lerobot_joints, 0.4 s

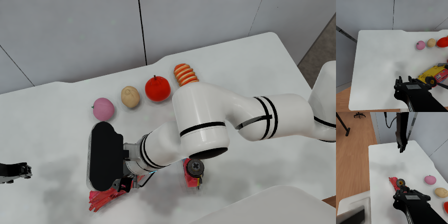R joints 69 109 -128 -95 54 75 9, 285 123 170, 15 46 -88, 97 -25 3, 20. L joints -34 -54 121 101 -81 -74 -43, 334 322 188, 17 1 -99, 1 -100 0, 31. Camera 122 48 748, 43 -12 -89, -28 -96 0
{"right_j1.pos": 68.8, "right_j2.pos": 109.1, "right_j3.pos": -127.9, "right_j4.pos": -94.8, "right_j5.pos": 53.8, "right_j6.pos": 74.7, "right_j7.pos": 8.8, "right_grip.pos": 32, "left_j1.pos": -34.1, "left_j2.pos": -53.9, "left_j3.pos": 121.4, "left_j4.pos": 101.3, "left_j5.pos": -81.3, "left_j6.pos": -74.5, "left_j7.pos": -42.7, "left_grip.pos": 50}

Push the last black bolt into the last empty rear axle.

{"right_j1.pos": 70.3, "right_j2.pos": 110.7, "right_j3.pos": -127.6, "right_j4.pos": -91.4, "right_j5.pos": 53.7, "right_j6.pos": 73.3, "right_j7.pos": 8.0, "right_grip.pos": 0, "left_j1.pos": -34.1, "left_j2.pos": -53.9, "left_j3.pos": 121.4, "left_j4.pos": 101.3, "left_j5.pos": -81.3, "left_j6.pos": -74.5, "left_j7.pos": -42.7, "left_grip.pos": 52}
